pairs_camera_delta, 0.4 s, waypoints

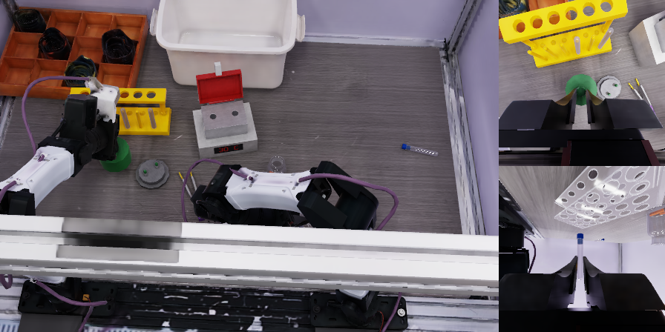R 107 112 1294, 57 24 79, -31 -82 48, 11. L -315 -48 1400, 16 -24 96, 98 19 -12, 19. Camera 1284, 0 -50 -87

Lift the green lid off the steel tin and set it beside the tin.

R: position x=+0 y=+0 z=+0 rotation rx=+0.4 ry=+0.3 rz=-0.2 grip=-11 | L: position x=-12 y=+8 z=+27 rotation rx=+1.6 ry=-1.8 rz=-2.9 grip=-19
